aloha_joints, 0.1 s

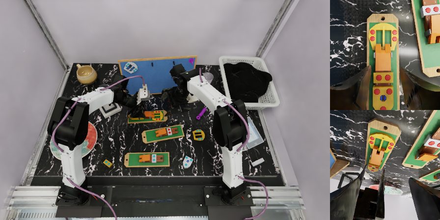R joints 26 121 105 -62 -12 98, 384 -42 116, 9 27 -96, -93 -31 -18, 78. L joints -18 118 81 -29 48 56, 390 66 63, 4 -79 -61, -100 -7 3, 46. Camera -124 -21 889, 54 -2 -84, 0 -100 2
[-0.313, 2.063, 1.421, -0.502, 0.838, 0.971, 0.55, 0.449, 2.118, 1.832, -1.085, -0.211, 1.704, 0.93]

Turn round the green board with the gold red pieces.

[-0.400, 2.172, 1.731, -0.887, 0.537, 0.936, 1.00, 0.372, 1.804, 1.557, -0.969, -0.154, 1.168, 0.93]
